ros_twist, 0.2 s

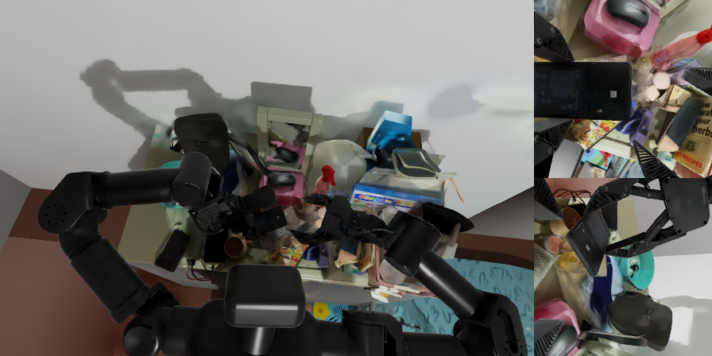R 336 -75 259, 27 81 -53, 95 -31 0, 103. L 304 25 238, 16 -39 -91, -93 -37 0, 66. Camera 35 -7 1129, 43 3 -90, 10 -99 2

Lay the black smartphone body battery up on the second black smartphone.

right_twist: {linear: {x: -0.066, y: 0.005, z: -0.028}, angular: {x: -0.10, y: -0.04, z: 0.40}}
right_gripper: {position: 0.103}
left_twist: {linear: {x: 0.000, y: 0.000, z: 0.000}, angular: {x: 0.00, y: 0.00, z: 0.00}}
left_gripper: {position: 0.051}
